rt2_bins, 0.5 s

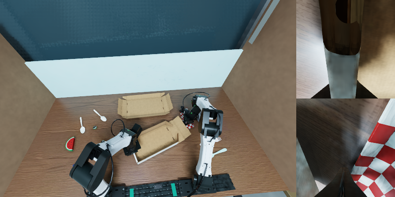R 384 -286 22, -23 43 -87, 27 -83 -49, 0. L 221 106 21, -2 0 -100, 36 -93 -1, 8. Camera -45 9 872, 65 -4 -76, -8 -100 -2

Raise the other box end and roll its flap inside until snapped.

0 116 160 137 140 130 128 255 128 128 128 128 128 128 255
